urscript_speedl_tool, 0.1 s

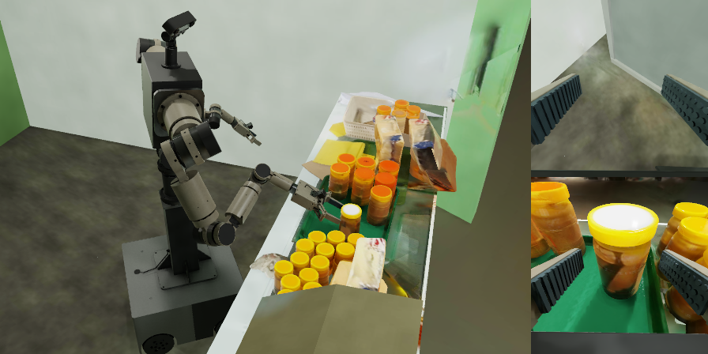R 262 1148 1447, 88 42 -23, -25 0 -97, 75. L -40 1416 2405, 66 71 24, 32 2 -95, 76. Base. Head -41 43. Camera 1256, 0 56 83, 100 0 0

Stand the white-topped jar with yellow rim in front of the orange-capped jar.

speedl(in_tool([-0.002, 0.000, 0.055, 0.00, 0.00, 0.00]), a=5) # right
rq_move(0) # right
speedl(in_tool([0.000, 0.000, 0.000, 0.00, 0.00, 0.00]), a=5) # left
rq_move(0) # left
set_base([0.000, 0.000, 0.00])
set_head([0.00, 0.00])
